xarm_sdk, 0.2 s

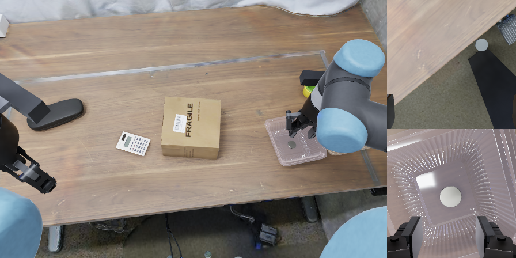R 435 -326 95, -1 1 -100, -19 -98 -1, 40. L 326 255 302, -2 0 -100, -65 -76 1, 85. Camera 135 8 772, 45 -7 -89, -12 -99 1
right.set_servo_cartesian([435.3, -326.0, 94.6, -179.6, 0.5, -11.2])
right.set_gripper_position(399)
left.set_servo_cartesian([326.3, 255.3, 302.3, 179.5, 0.8, -40.2])
left.set_gripper_position(849)

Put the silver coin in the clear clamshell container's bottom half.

right.set_servo_cartesian([437.3, -326.9, 114.2, -179.7, 0.1, -11.2])
right.set_gripper_position(401)
left.set_servo_cartesian([326.2, 255.3, 302.2, 179.5, 0.8, -40.2])
